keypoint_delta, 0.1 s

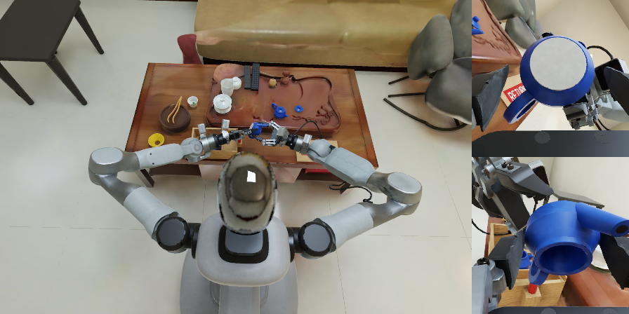R 91 973 655, -93 -2 37, 36 -24 90, 62. L 91 976 656, 95 -3 32, 16 -80 -57, 84. Camera 1176, 1 88 47, 100 -1 0

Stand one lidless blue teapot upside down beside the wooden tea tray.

R500500500505497511496503489 L501500501495528520506472480
